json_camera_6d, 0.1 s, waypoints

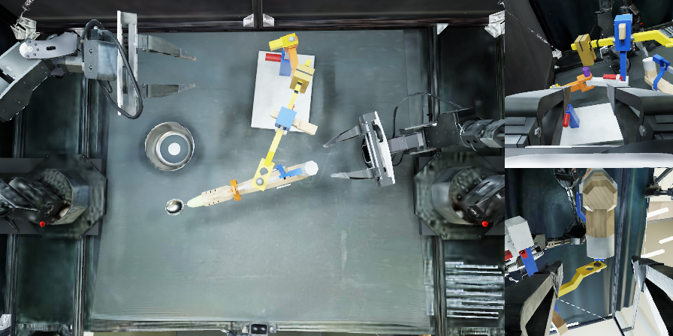R 164 -17 705, -97 24 1, 24 97 -6, 55. L -104 -157 564, 97 3 25, -8 98 18, 36. Camera 855, -2 -8 -100
{"right": {"position": [0.164, -0.017, 0.705], "rotation": [0.022, 0.060, 0.998, 0.235, 0.970, -0.063], "gripper": 0.055}, "left": {"position": [-0.104, -0.157, 0.564], "rotation": [0.243, 0.194, -0.950, -0.078, 0.981, 0.180], "gripper": 0.036}}

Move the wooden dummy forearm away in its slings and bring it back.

{"right": {"position": [0.162, -0.013, 0.708], "rotation": [0.026, 0.070, 0.997, 0.251, 0.965, -0.075], "gripper": 0.056}, "left": {"position": [-0.119, -0.169, 0.574], "rotation": [0.276, 0.172, -0.946, -0.044, 0.985, 0.166], "gripper": 0.037}}
